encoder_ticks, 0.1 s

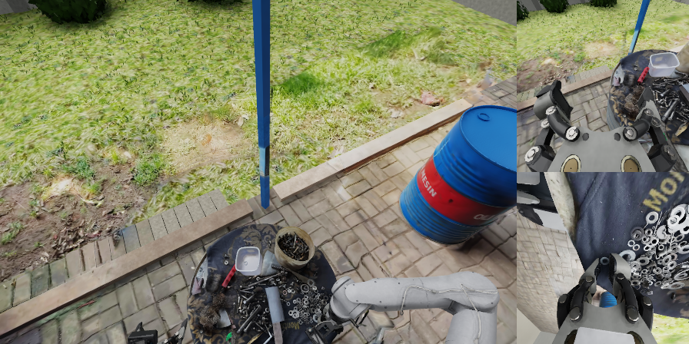R joints 8 -31 -17 -125 -15 -33 66, 263 -156 16, -12 21 -97, 98 20 -8, 14. L joints 83 -83 -122 -127 50 -32 -63, 456 338 194, 92 -27 -28, -29 -96 0, 121. Camera 222 125 1115, 56 -23 -79, -38 -93 0
2134,1697,1857,621,1880,1673,2794,14,2992,1100,658,601,2613,1683,1326,121

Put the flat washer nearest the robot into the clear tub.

2143,1700,1861,619,1896,1670,2803,11,2992,1100,658,601,2613,1683,1326,121
